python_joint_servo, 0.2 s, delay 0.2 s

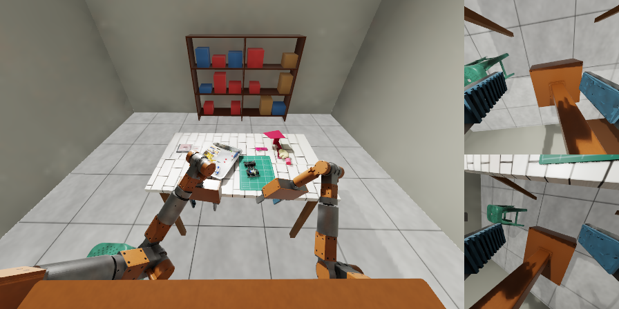R joints 125 -97 -80 -92 21 119 -4, 452 -159 131, 13 47 -87, 22 -87 -44, 88. L joints -114 -111 129 -98 -1 129 -34, 431 120 127, 0 0 -100, -17 -99 0, 88. Torso joints 163. Base. Camera 58 0 753, 75 0 -66, 0 -100 0
right.servo_j([2.187, -1.684, -1.401, -1.611, 0.358, 2.081, -0.076])
right.gripper.move(0.088)
left.servo_j([-1.998, -1.933, 2.246, -1.711, -0.013, 2.260, -0.594])
left.gripper.move(0.088)
torso.move(0.163)
base.move(0.000, 0.000, 0.000)

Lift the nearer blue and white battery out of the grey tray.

base.move(0.019, -0.001, 0.000)
